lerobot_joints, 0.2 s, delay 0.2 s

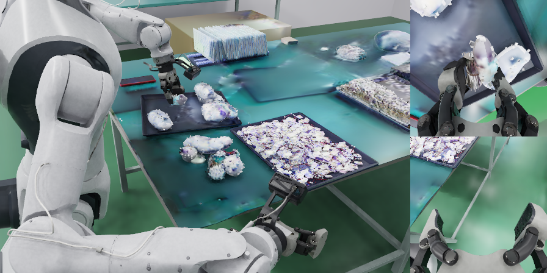R joints -111 -50 133 -95 -37 -52 27, 383 -495 124, 85 39 -34, 42 -91 0, 121. L joints -2 -17 8 -117 8 -3 -63, 368 261 98, 16 -18 -97, -74 -67 0, 39. Camera -28 -928 690, 35 78 -52, 91 -40 0
{"right_j1.pos": -110.8, "right_j2.pos": -49.8, "right_j3.pos": 133.0, "right_j4.pos": -94.9, "right_j5.pos": -36.8, "right_j6.pos": -52.2, "right_j7.pos": 26.9, "right_grip.pos": 100, "left_j1.pos": -2.5, "left_j2.pos": -17.4, "left_j3.pos": 7.9, "left_j4.pos": -117.0, "left_j5.pos": 8.0, "left_j6.pos": -3.2, "left_j7.pos": -62.6, "left_grip.pos": 32}

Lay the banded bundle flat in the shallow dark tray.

{"right_j1.pos": -110.8, "right_j2.pos": -49.8, "right_j3.pos": 133.0, "right_j4.pos": -94.9, "right_j5.pos": -36.8, "right_j6.pos": -52.2, "right_j7.pos": 26.9, "right_grip.pos": 100, "left_j1.pos": 1.9, "left_j2.pos": -11.3, "left_j3.pos": 9.7, "left_j4.pos": -108.3, "left_j5.pos": 9.8, "left_j6.pos": -10.1, "left_j7.pos": -54.8, "left_grip.pos": 0}
